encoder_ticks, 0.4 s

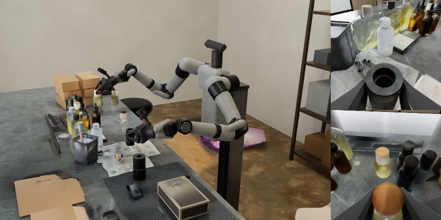R joints -15 33 19 -121 39 66 -7, 637 -315 137, 89 15 -44, 16 -99 -1, 33. L joints -4 52 14 -113 44 26 -46, 606 260 102, 67 -70 -25, -73 -69 -1, 38. Torso joints 709. Base. Camera 1007 1700 758, -35 -87 -34, -93 37 0
1880,2423,2261,674,2497,2801,1963,33,1999,2643,2213,760,2553,2341,1519,38,709,0,0,2048

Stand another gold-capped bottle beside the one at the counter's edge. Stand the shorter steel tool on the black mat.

2048,2451,2490,503,2578,2882,1948,20,2125,2683,2410,769,2607,2366,1553,25,709,0,0,2048
